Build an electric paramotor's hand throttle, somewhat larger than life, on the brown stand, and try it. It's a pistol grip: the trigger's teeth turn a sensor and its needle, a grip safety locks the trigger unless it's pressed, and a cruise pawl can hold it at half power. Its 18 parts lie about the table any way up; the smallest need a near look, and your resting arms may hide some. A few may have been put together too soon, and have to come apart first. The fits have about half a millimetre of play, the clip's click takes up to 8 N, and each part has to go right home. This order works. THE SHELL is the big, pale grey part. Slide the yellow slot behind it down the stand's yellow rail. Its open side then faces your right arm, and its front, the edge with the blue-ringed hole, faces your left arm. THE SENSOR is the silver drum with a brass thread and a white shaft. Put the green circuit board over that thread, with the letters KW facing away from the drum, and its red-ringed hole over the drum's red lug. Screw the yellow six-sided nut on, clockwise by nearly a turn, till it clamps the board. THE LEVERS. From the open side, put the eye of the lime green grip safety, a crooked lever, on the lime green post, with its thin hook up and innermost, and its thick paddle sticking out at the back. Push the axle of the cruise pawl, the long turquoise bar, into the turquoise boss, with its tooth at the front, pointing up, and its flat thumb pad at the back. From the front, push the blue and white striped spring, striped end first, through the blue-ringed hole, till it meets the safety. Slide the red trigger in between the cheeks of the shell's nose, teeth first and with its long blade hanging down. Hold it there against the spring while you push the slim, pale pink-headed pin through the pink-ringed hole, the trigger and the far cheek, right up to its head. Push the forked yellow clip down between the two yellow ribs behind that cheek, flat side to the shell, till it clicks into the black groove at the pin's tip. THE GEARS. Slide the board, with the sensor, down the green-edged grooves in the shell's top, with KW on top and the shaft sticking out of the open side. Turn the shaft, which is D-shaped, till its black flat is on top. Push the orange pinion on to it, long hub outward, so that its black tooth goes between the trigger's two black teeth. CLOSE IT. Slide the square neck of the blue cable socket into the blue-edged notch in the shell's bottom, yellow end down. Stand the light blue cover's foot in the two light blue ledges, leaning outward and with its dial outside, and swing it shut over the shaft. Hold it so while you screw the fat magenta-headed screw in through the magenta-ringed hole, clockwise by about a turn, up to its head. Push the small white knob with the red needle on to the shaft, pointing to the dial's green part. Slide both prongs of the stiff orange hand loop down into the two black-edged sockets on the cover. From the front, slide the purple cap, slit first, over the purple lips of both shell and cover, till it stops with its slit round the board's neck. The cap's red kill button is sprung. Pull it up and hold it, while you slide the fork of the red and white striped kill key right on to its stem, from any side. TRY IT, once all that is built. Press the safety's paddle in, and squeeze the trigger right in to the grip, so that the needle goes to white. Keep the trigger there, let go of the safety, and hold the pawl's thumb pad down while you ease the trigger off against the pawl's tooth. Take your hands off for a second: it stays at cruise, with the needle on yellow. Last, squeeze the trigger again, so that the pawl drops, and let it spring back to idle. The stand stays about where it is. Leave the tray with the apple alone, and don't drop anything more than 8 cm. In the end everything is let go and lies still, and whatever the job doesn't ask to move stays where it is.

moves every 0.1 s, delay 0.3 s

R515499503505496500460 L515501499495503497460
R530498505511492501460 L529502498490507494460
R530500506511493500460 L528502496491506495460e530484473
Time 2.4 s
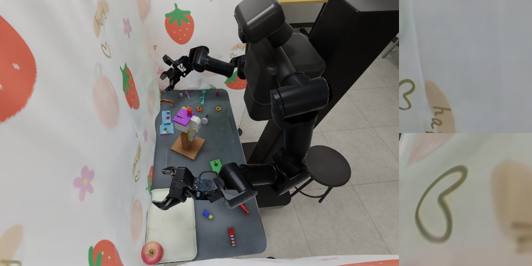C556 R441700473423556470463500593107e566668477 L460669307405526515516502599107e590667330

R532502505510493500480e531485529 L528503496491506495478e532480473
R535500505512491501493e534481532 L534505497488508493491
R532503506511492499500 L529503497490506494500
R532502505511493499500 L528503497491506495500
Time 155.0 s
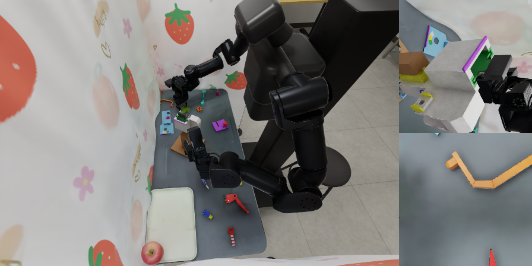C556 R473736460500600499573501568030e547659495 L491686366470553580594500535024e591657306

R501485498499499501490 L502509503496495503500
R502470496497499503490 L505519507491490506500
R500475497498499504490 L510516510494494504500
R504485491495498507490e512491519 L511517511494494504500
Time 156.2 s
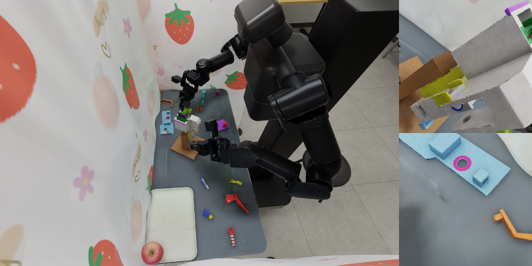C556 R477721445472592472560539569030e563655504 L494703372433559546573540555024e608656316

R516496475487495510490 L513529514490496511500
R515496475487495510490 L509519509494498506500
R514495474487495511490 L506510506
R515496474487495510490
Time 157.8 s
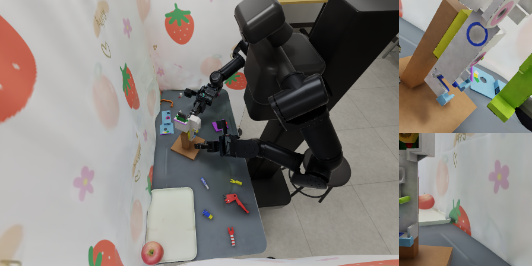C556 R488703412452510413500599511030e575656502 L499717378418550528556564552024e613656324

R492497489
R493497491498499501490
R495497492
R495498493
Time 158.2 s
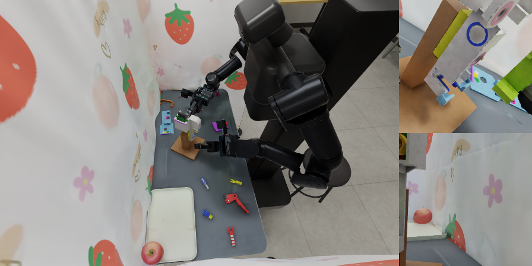C556 R484701411454503412496600505030e570658500 L499717378418550528556564552024e613656324

R495498493499499501490
R495498493498499501490
R496498494
R498498497
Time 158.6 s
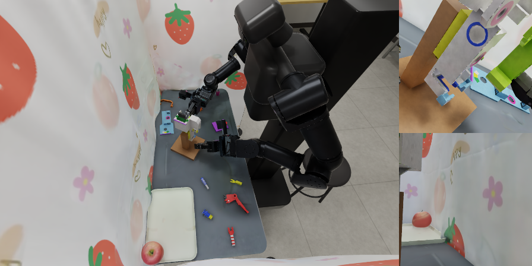C556 R482701408454501411496600503030e568659498 L499717378418550528556564552024e613656324

hold
hold
hold
R499499498
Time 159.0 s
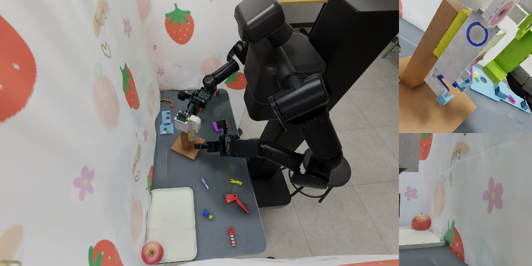C556 R481700407455499411495600502030e567660497 L499717378418550528556564552024e613656324

R499499497
R499499497
R499499497
R498499496
R498499496
R499500497
R499500498
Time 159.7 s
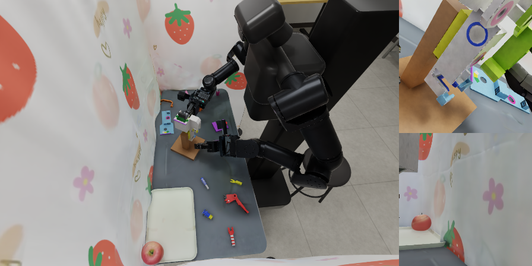C556 R481700406455499411495600502030e566660496 L499717378418550528556564552024e613656324

R499500497
R498500497
R498500497
R498500498
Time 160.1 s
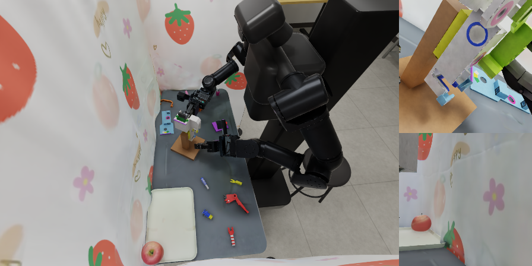C556 R480700405455499411495600502030e566661495 L499717378418550528556564552024e613656324

R498500496
R497500494
R497499495
R497499495
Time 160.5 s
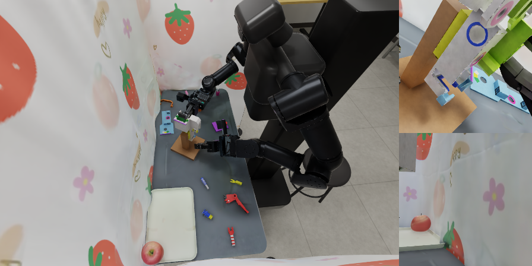C556 R480700404455499411495600502030e565661495 L499717378418550528556564552024e613656324

R497500493
R497500494
R497499495
R497500495
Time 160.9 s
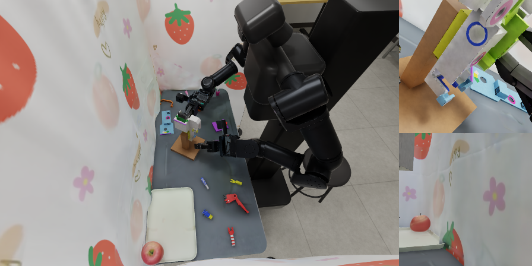C556 R479700402455499411495600502030e564662493 L499717378418550528556564552024e613656324

R498500496
R498500497
R499500498
R499499497
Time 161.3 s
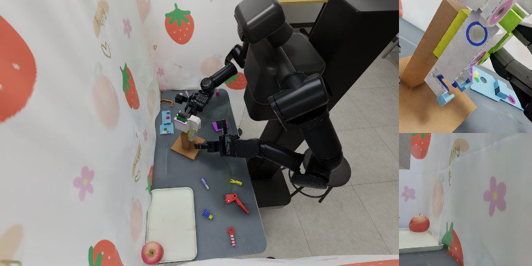C556 R478700400455499411495600502030e564663492 L499717378418550528556564552024e613656324

R499500498
hold
hold
R500500500
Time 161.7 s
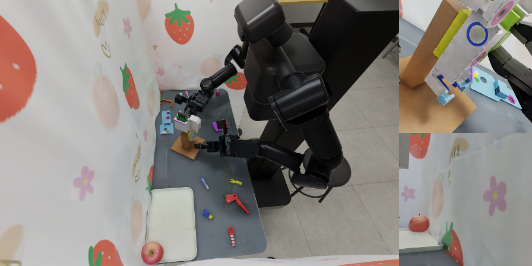C556 R477700399455499411495600502030e563663491 L499717378418550528556564552024e613656324

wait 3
R500500500500500500514 L500500500500500500512
R500500500500500500509 L500500500500500500512
R505500509500500500507 L503502486500500492509
R510500519 L507504473499500485500
R513502527 L506501464498499484500
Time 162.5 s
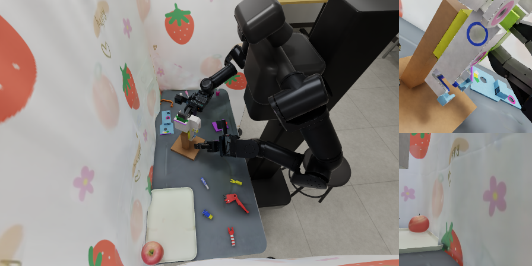C556 R477700399455499411495600502034e563663492 L499717378418550528556564552030e613656324

R514502528 L507501465498499483500
R510502518 L506501465498499483500
R505502507 L505500466498499483500
R502500501 L504500465498499483500
